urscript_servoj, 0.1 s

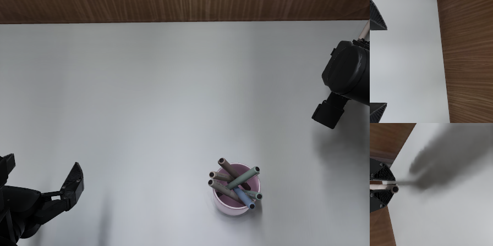R joints -96 -24 155 -66 10 13 28, 656 -364 57, 55 -33 -76, 51 86 0, 15. L joints 22 18 17 -160 47 80 21, 373 235 204, 80 -9 -60, -13 -99 -2, 108. Camera 167 -25 872, 37 4 -93, 1 -100 -4
servoj([-1.6839, -0.4255, 2.7046, -1.1537, 0.1794, 0.2311, 0.4868]) # right
rq_move(220) # right
servoj([0.3847, 0.3078, 0.2995, -2.7922, 0.8154, 1.3928, 0.3600]) # left
rq_move(0) # left

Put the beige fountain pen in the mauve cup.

servoj([-1.8370, -0.5167, 2.7169, -1.2810, 0.1815, 0.0617, 0.4812]) # right
rq_move(255) # right
